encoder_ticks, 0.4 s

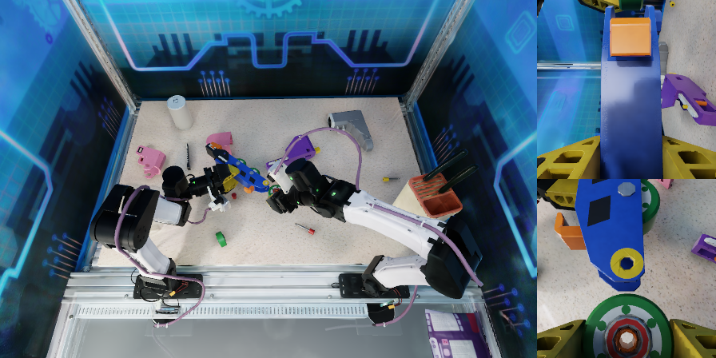R joints 49 74 52 -23 -2 0, 235 -21 167, 42 56 -71, 78 -63 -3, 49. L joints -11 95 21 72 59 90, 299 102 161, 35 -94 -3, -4 1 -100, 33. Camera -164 -8 951, 49 1 -87, 0 -100 -2
2609,2891,2641,1782,2022,2050,49,1925,3132,2290,2866,2715,3068,33

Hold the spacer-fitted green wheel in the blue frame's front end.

2612,2937,2711,1712,2028,2048,37,1925,3132,2290,2864,2714,3068,19
